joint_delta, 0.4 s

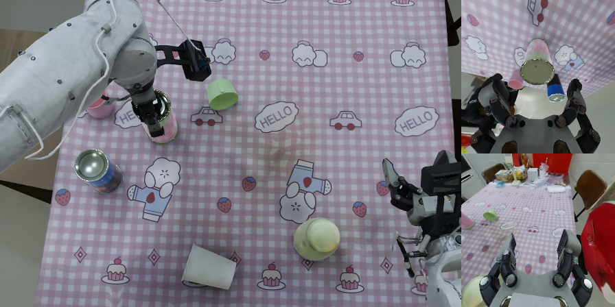R joints -109 -16 78 -122 -25 26 -11, 437 -310 200, 95 16 -26, 17 -99 0, 88. L joints -5 -76 20 -48 2 -36 -67, 541 153 146, 0 0 -100, -94 -34 -1, 115. Camera 225 -11 924, 28 1 -96, 4 -100 0

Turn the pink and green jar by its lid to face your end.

R500500500500500500500501 L529480505538521493529501
